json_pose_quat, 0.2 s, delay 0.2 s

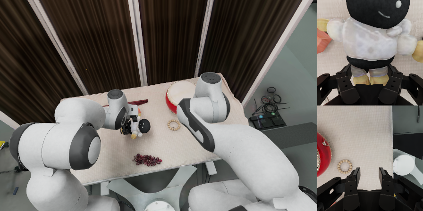R 352 -232 263, -1 2 -100, -100 1 1, 37. L 455 140 89, 0 1 -100, -100 -2 0, 64. Camera -84 -26 1106, 55 -3 -83, -9 -100 -2
{"right": {"position": [0.352, -0.232, 0.263], "rotation": [0.003, -0.704, 0.710, 0.009], "gripper": 0.037}, "left": {"position": [0.455, 0.140, 0.089], "rotation": [0.004, -0.714, 0.700, 0.002], "gripper": 0.064}}

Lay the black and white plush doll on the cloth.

{"right": {"position": [0.374, -0.212, 0.216], "rotation": [0.004, -0.711, 0.703, 0.007]}, "left": {"position": [0.454, 0.184, 0.099], "rotation": [-0.003, -0.717, 0.697, 0.001], "gripper": 0.024}}
